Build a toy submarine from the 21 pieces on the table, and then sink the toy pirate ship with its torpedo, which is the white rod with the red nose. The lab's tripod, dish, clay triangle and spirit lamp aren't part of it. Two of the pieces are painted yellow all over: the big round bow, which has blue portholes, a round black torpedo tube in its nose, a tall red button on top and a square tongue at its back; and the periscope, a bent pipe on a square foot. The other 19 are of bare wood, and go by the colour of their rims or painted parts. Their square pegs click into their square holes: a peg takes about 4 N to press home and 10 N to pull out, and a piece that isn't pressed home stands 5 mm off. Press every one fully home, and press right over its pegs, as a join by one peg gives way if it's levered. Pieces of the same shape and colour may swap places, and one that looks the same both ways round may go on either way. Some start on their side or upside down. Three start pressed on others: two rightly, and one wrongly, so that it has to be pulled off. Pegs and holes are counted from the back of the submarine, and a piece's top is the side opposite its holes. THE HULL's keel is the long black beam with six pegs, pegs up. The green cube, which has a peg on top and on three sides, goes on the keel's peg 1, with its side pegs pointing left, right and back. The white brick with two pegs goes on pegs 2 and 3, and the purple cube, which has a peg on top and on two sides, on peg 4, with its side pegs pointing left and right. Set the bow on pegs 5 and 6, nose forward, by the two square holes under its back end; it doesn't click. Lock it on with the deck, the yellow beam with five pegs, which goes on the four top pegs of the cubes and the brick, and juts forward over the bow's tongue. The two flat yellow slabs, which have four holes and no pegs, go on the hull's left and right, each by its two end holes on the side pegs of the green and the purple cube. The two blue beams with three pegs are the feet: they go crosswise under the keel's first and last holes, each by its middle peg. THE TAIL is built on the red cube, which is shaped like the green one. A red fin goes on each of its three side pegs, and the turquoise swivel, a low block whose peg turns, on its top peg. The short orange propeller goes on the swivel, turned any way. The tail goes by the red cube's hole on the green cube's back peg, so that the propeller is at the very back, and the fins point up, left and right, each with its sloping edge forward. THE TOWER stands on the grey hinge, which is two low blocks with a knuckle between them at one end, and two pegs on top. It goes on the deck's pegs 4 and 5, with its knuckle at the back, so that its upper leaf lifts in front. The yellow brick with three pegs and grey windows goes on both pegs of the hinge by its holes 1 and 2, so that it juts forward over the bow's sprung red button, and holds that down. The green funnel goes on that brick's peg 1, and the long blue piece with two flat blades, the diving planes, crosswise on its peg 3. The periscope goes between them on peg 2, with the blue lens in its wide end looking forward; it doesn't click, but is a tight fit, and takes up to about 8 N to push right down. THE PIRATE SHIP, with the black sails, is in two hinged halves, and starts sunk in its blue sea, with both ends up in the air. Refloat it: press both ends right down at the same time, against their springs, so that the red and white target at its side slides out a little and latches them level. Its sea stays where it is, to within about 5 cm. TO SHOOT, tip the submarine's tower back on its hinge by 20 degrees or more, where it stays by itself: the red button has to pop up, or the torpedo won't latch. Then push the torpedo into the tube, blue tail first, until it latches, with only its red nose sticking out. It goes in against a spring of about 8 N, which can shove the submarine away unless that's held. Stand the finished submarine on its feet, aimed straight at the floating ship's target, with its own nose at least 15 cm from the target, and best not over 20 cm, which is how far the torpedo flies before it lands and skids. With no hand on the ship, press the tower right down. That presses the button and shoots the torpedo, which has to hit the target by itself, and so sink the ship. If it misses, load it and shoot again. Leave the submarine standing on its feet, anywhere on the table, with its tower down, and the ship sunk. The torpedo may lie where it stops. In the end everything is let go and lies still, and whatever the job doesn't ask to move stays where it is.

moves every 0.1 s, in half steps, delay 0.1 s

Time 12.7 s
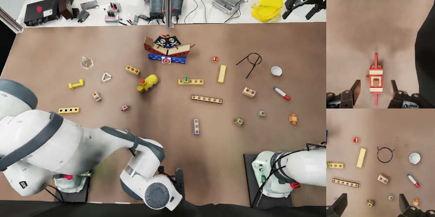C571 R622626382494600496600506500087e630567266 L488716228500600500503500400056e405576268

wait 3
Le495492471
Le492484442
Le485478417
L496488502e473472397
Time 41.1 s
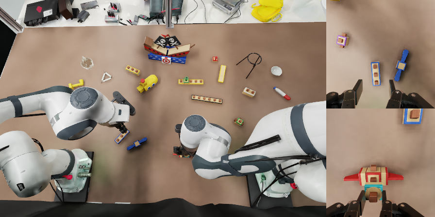C571 R519718257500597474600500498030e601571260 L439689293500600500570500429049e350567234

R497520505
R497520505
R497518505
R497518505
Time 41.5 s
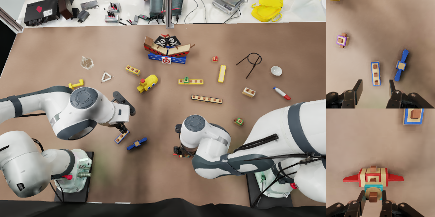C571 R519719257500597474600500498030e601571261 L439689293500600500570500429049e350567234

R497518505
R495518504
R496518502
R496518502
R496518502
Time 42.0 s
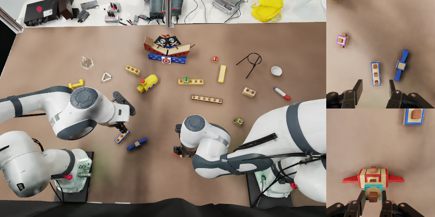C571 R519720257500597474600500498030e600572261 L439689293500600500570500429049e350567234

R496518502
R495518504
R496516502
R497512501
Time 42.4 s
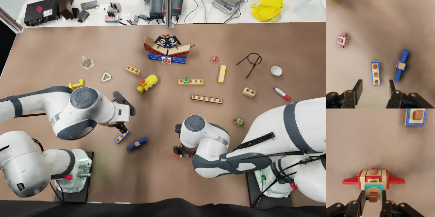C571 R519721258499597474600500499030e600572262 L439689293500600500570500429049e350567234

R497508501
R497504501
R497504501
hold
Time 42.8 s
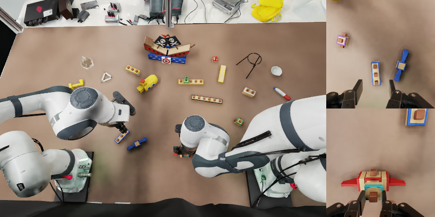C571 R519722258499597474600500499030e599573263 L439689293500600500570500429049e350567234

hold
R498506499
R498508499
R501510498
R501514498
R501516498
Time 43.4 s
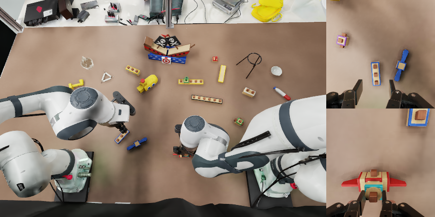C571 R519723258499597474600501499030e598573263 L439689293500600500570500429049e350567234

R503518499
R506524499498500499490
R508528498497500498490
R509528496
R511526498496500495490
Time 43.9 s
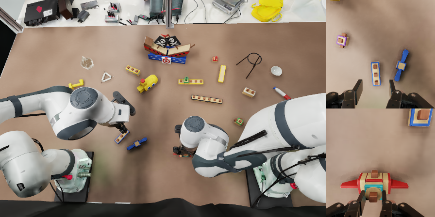C571 R519725258499597474600501499030e597574264 L439689293500600500570500429049e350567234

R512526496496500495490
R514528497496500495490
R514528497497500493490
R514528497496500491490
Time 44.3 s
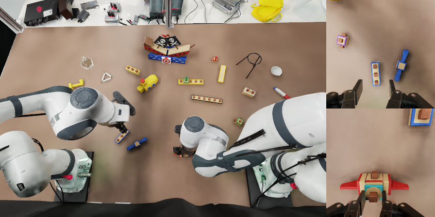C571 R519725258499597474600501500030e597574265 L439689293500600500570500429049e350567234

R514528497494500491490
R514528497490500494490
R514528497489502498490
R515528498490502501490
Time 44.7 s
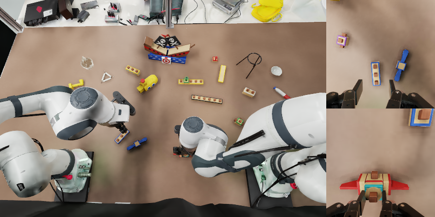C571 R519725258500597475600500500030e597574265 L439689293500600500570500429049e350567234

R517528496493502500490
R515528495494502501490
R515528495496502500490
R515528495495502497490
R515528495495502497490
R515528495495502497490
R514528497495502497490
R515528495495502497490
R515528495495502497490
R515528495495502497490
R515528495495502497490
R514528497495502497490
R511522498
R507514497497500498490
R503506499498500499490
R500498500500500500490
R500498500500500500518
R500498500500500500518
R500498500500500500518
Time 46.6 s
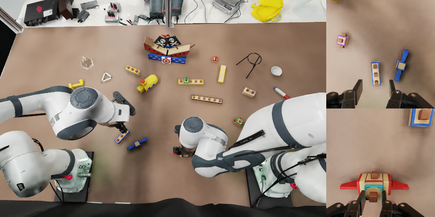C571 R519725258500597474600500500033e597574265 L439689293500600500570500429049e350567234

R500498500500500500512
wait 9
R500476504
R499454509
R517416525500500500507
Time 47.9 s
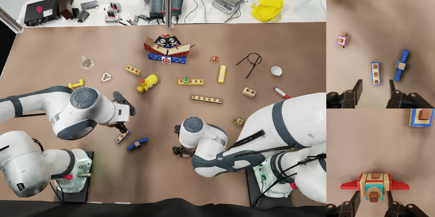C571 R518725258500597475600500500048e597574264 L439689293500600500570500429049e350567234

R537384543498500499507
R586388567500502500507
R628406586
R664442593503506499500
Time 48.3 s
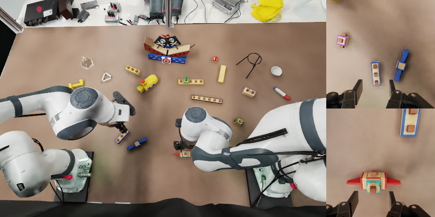C571 R522713265500596473600500500055e605569257 L439689293500600500570500429049e350567234

R684472594503506499500
R688488589502508501500
R683494586499508502500
R676494581498508503500
